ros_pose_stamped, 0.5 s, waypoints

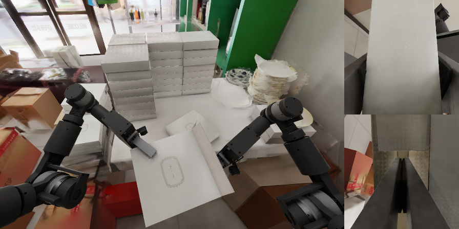R 328 -94 203, -59 78 -20, -29 3 96, 0. L 389 60 218, -59 -79 -15, -28 2 96, 43. Base. Head 0 44. Camera 146 -2 614, 72 0 -69, 0 -100 0
right_pose: {position: {x: 0.3281, y: -0.0937, z: 0.2034}, orientation: {x: 0.324, y: -0.705, z: -0.617, w: 0.133}}
right_gripper: {position: 0.0000}
left_pose: {position: {x: 0.3887, y: 0.0600, z: 0.2182}, orientation: {x: 0.687, y: -0.324, z: -0.127, w: 0.638}}
left_gripper: {position: 0.0431}
base: {forward: 0.0000, left: 0.0000, turn_left: 0.000}
head: {pan: 0.000, tilt: 0.766}

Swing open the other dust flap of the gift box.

right_pose: {position: {x: 0.3187, y: -0.0968, z: 0.2010}, orientation: {x: 0.325, y: -0.705, z: -0.617, w: 0.133}}
left_pose: {position: {x: 0.3883, y: 0.0603, z: 0.2180}, orientation: {x: 0.686, y: -0.324, z: -0.126, w: 0.639}}
left_gripper: {position: 0.0361}
